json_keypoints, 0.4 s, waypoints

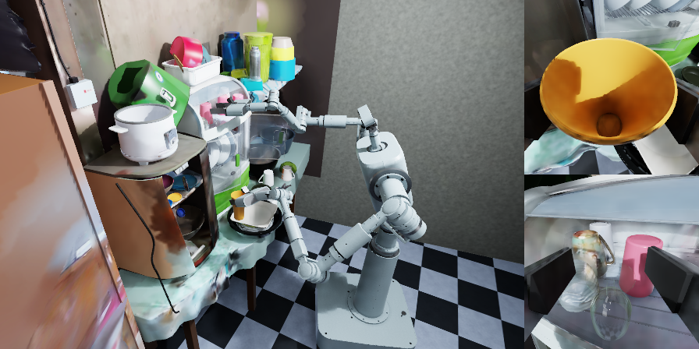R 904 -208 674, 98 -13 -13, -14 -99 0, 75. L 750 48 293, 65 -54 -53, -64 -77 0, 76. Base. Camera 465 1325 1238, 11 -85 -52, -99 -13 0
{"right": {"points": [786.3, -191.7, 689.4, 910.6, -160.8, 674.1, 897.8, -254.8, 674.3]}, "left": {"points": [672.3, 113.4, 356.8, 719.6, 11.5, 293.1, 780.9, 85.0, 292.9]}, "base": [0.0, 0.0, 0.000]}

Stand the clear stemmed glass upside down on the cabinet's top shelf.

{"right": {"points": [773.1, -189.0, 709.9, 897.4, -157.6, 695.1, 884.8, -252.1, 695.2]}, "left": {"points": [672.2, 113.5, 356.8, 720.9, 13.1, 293.1, 779.6, 83.7, 293.0]}}
